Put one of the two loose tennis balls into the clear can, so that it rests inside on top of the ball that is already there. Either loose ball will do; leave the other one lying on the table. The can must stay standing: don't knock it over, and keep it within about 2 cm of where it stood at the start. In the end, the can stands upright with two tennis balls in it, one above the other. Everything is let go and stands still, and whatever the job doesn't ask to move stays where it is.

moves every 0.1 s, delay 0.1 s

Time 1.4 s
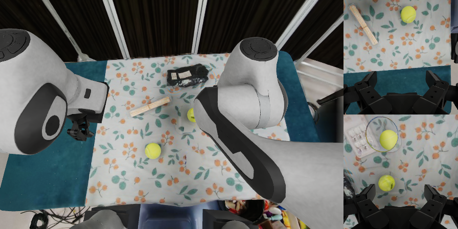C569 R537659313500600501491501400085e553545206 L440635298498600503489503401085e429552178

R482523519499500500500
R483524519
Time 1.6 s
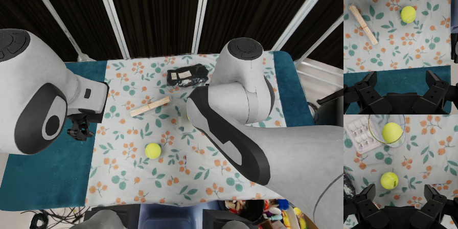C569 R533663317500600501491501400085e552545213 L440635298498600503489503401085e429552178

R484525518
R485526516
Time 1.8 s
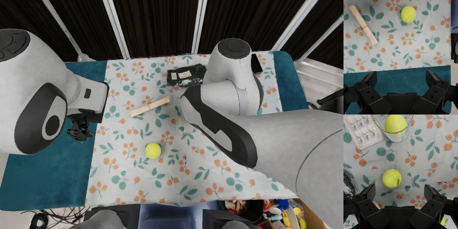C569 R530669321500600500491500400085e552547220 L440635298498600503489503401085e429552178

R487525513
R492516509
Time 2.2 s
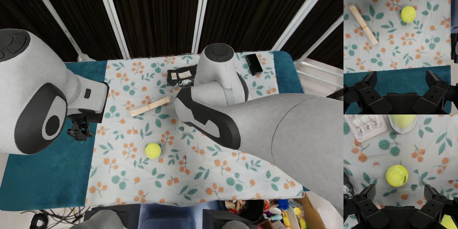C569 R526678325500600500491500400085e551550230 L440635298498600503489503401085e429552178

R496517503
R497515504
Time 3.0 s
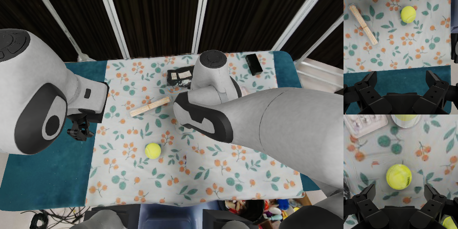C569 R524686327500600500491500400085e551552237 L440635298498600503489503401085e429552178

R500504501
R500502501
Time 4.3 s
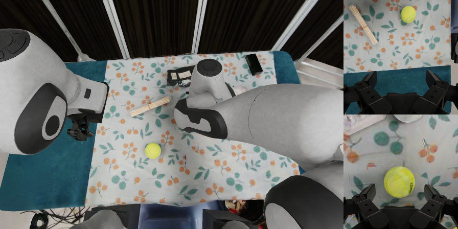C569 R523696327500600500491500400085e550556244 L440635298498600503489503401085e429552178

R500508501
R500507501
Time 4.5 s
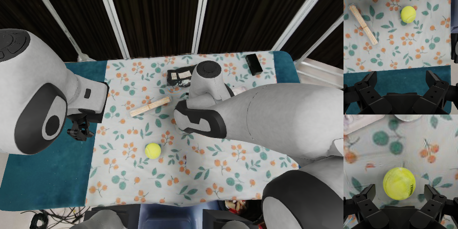C569 R523698327500600500491500400085e550557246 L440635298498600503489503401085e429552178

R500507501
R500507501
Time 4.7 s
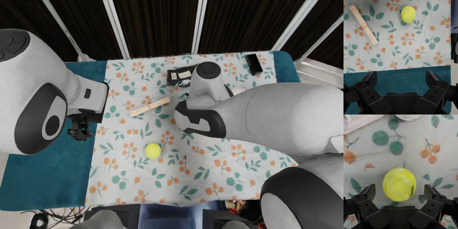C569 R523700327500600500491500400085e550558247 L440635298498600503489503401085e429552178

R500504501500500499460
R500501501500500499460
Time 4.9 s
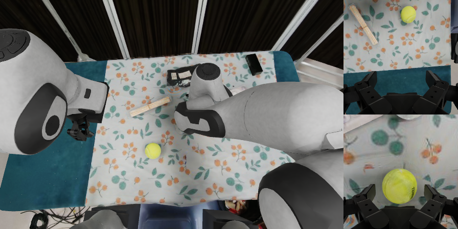C569 R524701327500600500491500400084e550558248 L440635298498600503489503401085e429552178

R499500500500500500460
R500500500500501500460
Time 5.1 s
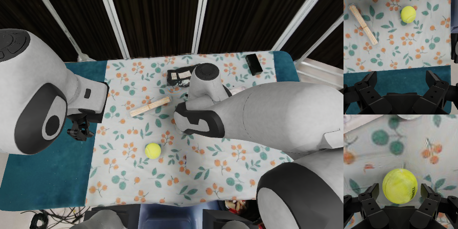C569 R523701328501600500491500400069e549559248 L440635298498600503489503401085e429552178

R500501500500501500460
R500501500500500500460
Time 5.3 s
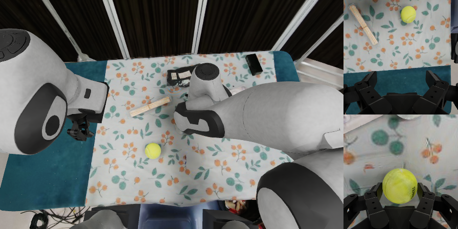C569 R523701328501600500490500400060e549559248 L440635298498600503489503401085e429552178

R500501500500500500460
R500491500500500500460
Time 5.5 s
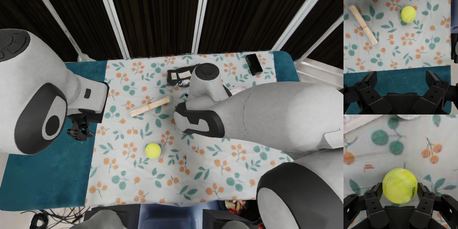C569 R523701328501600500490500400060e549558248 L440635298498600503489503401085e429552178

R501482500
R504462499
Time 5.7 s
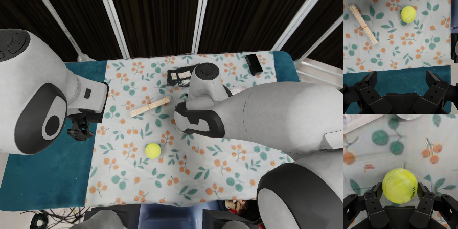C569 R523700328501600500490500400060e550558247 L440635298498600503489503401085e429552178

R506450497
R512446495
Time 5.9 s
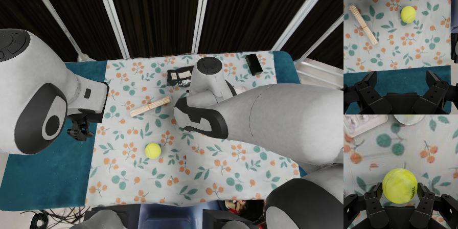C569 R524691328501600500490501400060e550555241 L440635298498600503489503401085e429552178

R515450494
R523456494
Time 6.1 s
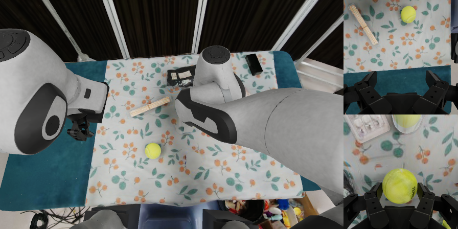C569 R527680327501600500490501400060e551551233 L440635298498600503489503401085e429552178

R527458494
R534463492
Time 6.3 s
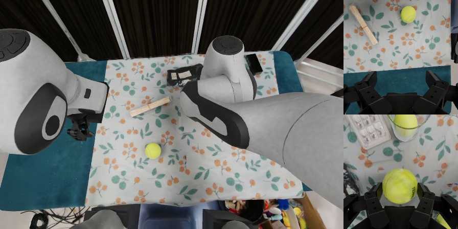C569 R532670327501600500490500400060e552548226 L440635298498600503489503401085e429552178

R537467491
R536479491
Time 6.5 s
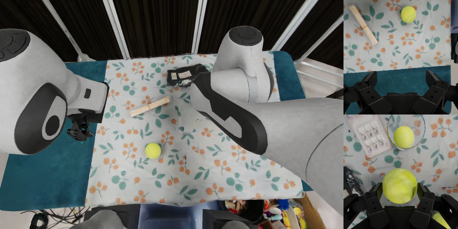C569 R540663325501600500490500400060e553546220 L440635298498600503489503401085e429552178

R533488492
R527494493
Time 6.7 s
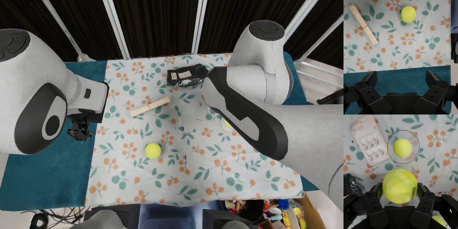C569 R548659323501600500490500400060e554546215 L440635298498600503489503401085e429552178

R516495495
R513497496500499501490
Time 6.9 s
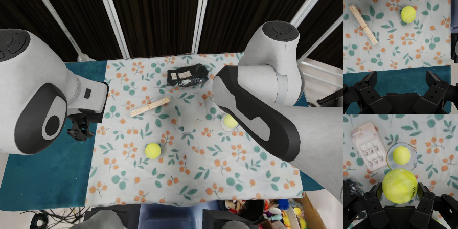C569 R553658322501600500490500400060e555545214 L440635298498600503489503401085e429552178

R512501496
R516503496
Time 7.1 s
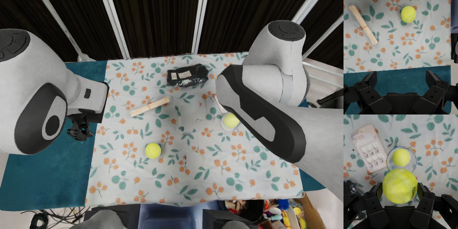C569 R556658322500600500491500400060e555545213 L440635298498600503489503401085e429552178

R512501498
R507500498
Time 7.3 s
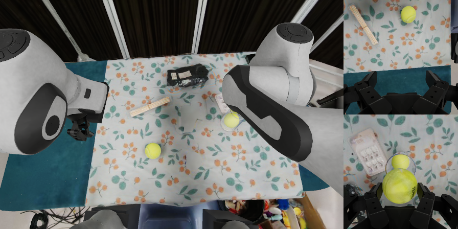C569 R559659321500600500491500400060e556545213 L440635298498600503489503401085e429552178

R507500498
R508500497
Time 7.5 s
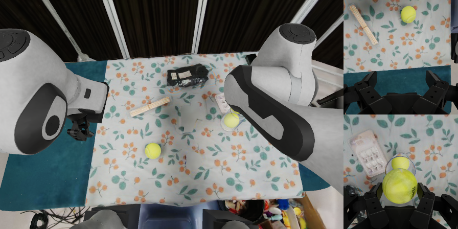C569 R560659321500600500491500400060e556545213 L440635298498600503489503401085e429552178

R507500498
R506500498
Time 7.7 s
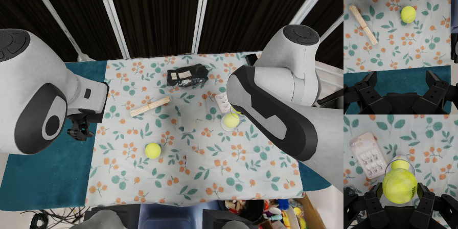C569 R562659320500600500491500400060e556545213 L440635298498600503489503401085e429552178

R506500498
R504499499
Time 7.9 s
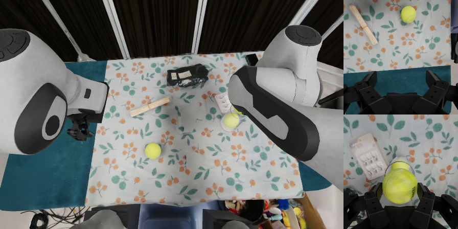C569 R563659320500600500491500400060e556545213 L440635298498600503489503401085e429552178

hold
hold
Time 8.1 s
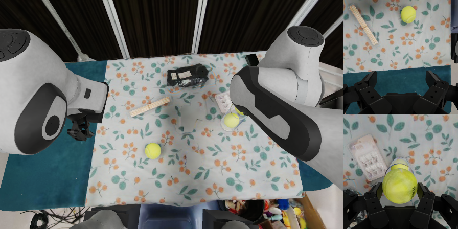C569 R564659320500600500491500400060e556545213 L440635298498600503489503401085e429552178

hold
hold
hold
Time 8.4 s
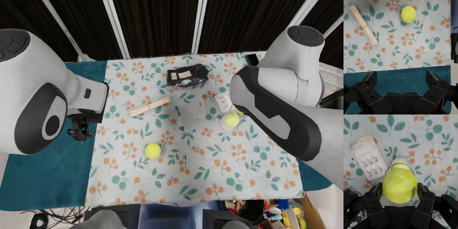C569 R564659320500600500491500400060e556545213 L440635298498600503489503401085e429552178

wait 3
R500511500
R501519501
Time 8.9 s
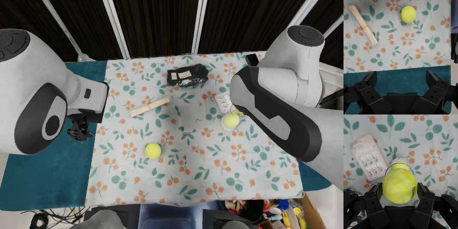C569 R564659320500600500491500400060e556545213 L440635298498600503489503401085e429552178

R501521502
R501516503
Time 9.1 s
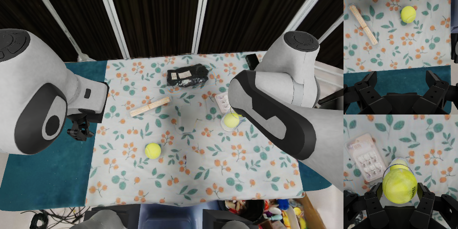C569 R564664320500600500491500400060e557545215 L440635298498600503489503401085e429552178

R500510502
R500510501
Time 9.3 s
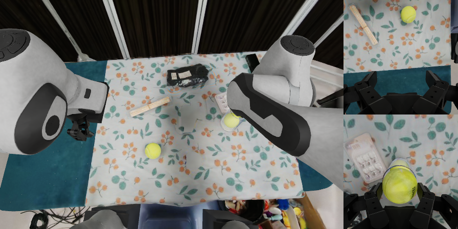C569 R564666320500600500491500400060e557546217 L440635298498600503489503401085e429552178

R500510501
R500508501
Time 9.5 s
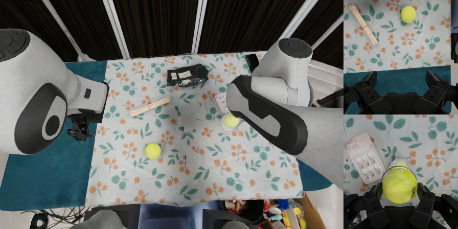C569 R564668320500600500491500400060e557546218 L440635298498600503489503401085e429552178

R500508501
R501508501
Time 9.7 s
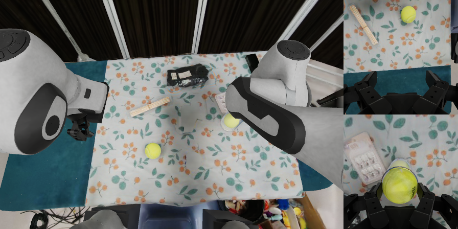C569 R564670320500600500491500400060e557546219 L440635298498600503489503401085e429552178

R501509502
R500505502
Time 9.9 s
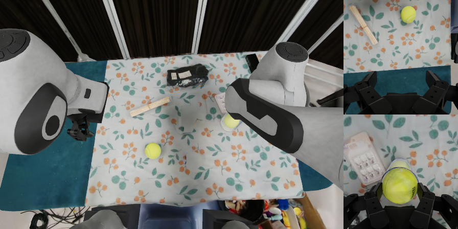C569 R564671320500600500491500400060e557546219 L440635298498600503489503401085e429552178

R500502501
hold
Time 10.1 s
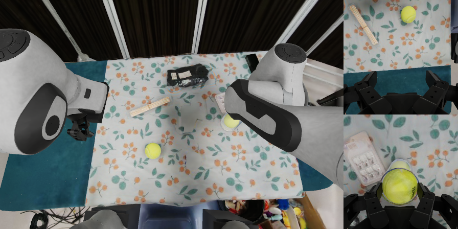C569 R564672320500600500491500400060e557546220 L440635298498600503489503401085e429552178

hold
R500499501500500500525
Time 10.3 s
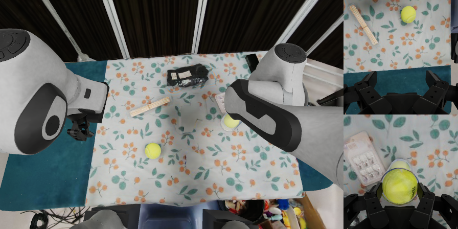C569 R564672320500600500491500400060e557546220 L440635298498600503489503401085e429552178

R500499501500500500525
R500499500500500500525
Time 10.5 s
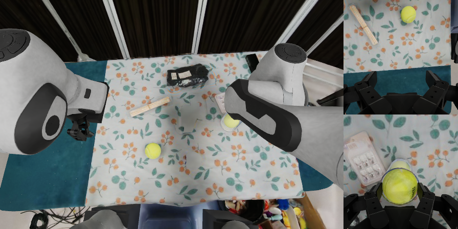C569 R564672320500600500491500400063e557546220 L440635298498600503489503401085e429552178

R500499500500500500519
R500492500500500500510
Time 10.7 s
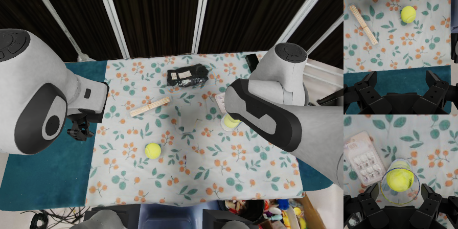C569 R564672320500600500491500400079e557546220 L440635298498600503489503401085e429552178

R500485500
R500471500
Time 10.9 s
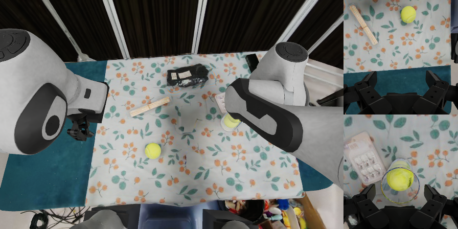C569 R564670320500600500491500400085e557546219 L440635298498600503489503401085e429552178

R500462500
R500458499
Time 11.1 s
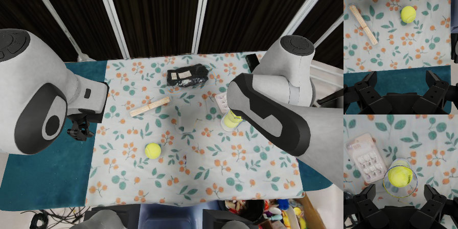C569 R564664320500600500491500400084e557546215 L440635298498600503489503401085e429552178

R500460499
R500471500
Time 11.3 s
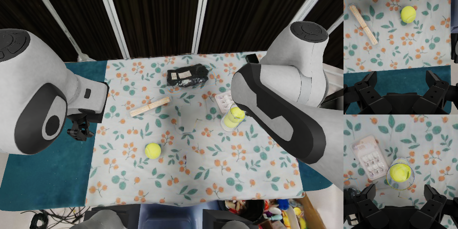C569 R564654320500600500491500400084e556545210 L440635298498600503489503401085e429552178

R500480500
R499492500
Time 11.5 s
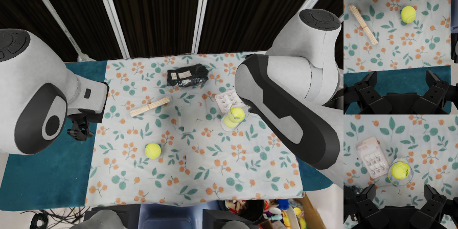C569 R564648320500600500491500400084e556545208 L440635298498600503489503401085e429552178

R499498500
hold
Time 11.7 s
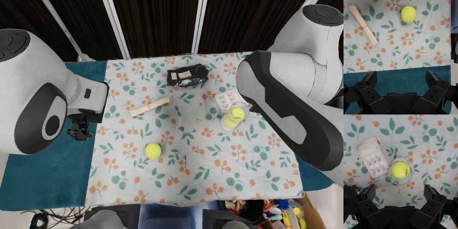C569 R564647320500600500491500400084e556545207 L440635298498600503489503401085e429552178

hold
hold
hold
